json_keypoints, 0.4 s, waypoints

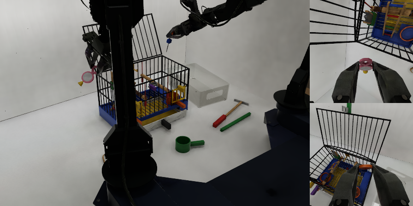R 444 -144 296, 80 36 -49, 41 -91 0, 28. L 455 166 229, 46 8 -88, -85 -24 -47, 29. Camera -485 553 668, 72 -48 -50, -56 -83 0
{"right": {"points": [348.0, -186.8, 354.3, 433.8, -122.1, 295.8, 453.3, -165.7, 295.6]}, "left": {"points": [399.8, 156.3, 334.7, 434.1, 160.4, 217.2, 476.0, 171.9, 240.2]}}

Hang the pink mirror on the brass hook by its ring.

{"right": {"points": [369.8, -254.0, 349.5, 430.0, -209.1, 255.4, 440.5, -226.1, 256.1]}, "left": {"points": [397.6, 90.9, 376.4, 447.7, 91.4, 266.9, 461.3, 104.8, 275.1]}}
